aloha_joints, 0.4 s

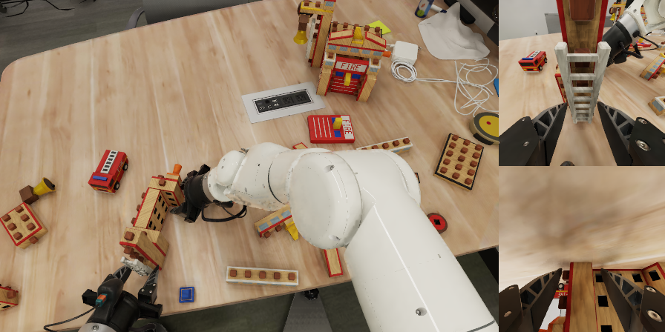R joints 2 -91 -73 -58 -59 14 -24, 543 54 22, 29 64 -71, -91 41 0, 60. L joints 20 -21 36 -127 -70 -11 41, 367 135 68, 76 -35 -55, -42 -91 0, 49. Camera 171 -46 744, 50 -12 -86, -24 -97 0
[0.343, -0.371, 0.625, -2.213, -1.217, -0.197, 0.724, 0.54, 0.030, -1.588, -1.268, -1.004, -1.026, 0.241, -0.415, 0.67]

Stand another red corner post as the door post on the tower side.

[0.266, -0.102, 0.656, -2.328, -1.137, -0.055, 0.529, 0.55, 0.203, -1.477, -1.298, -1.247, -1.041, 0.299, -0.393, 0.67]
